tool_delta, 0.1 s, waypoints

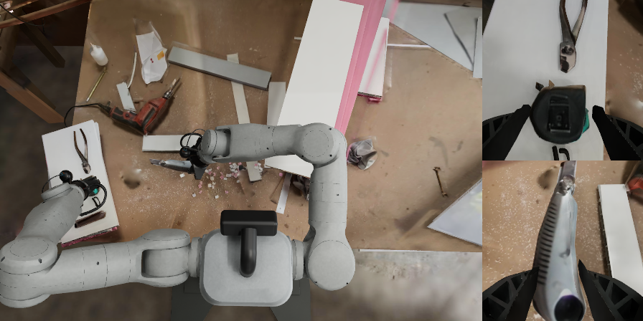R -187 1155 355, -49 87 1, 3 0 100, 42. L -564 1172 282, -20 89 41, 90 0 44, 71. Camera 1306, 0 95 31, 100 0 0

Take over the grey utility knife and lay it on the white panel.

R500500500500500500458 L517529462486502522499
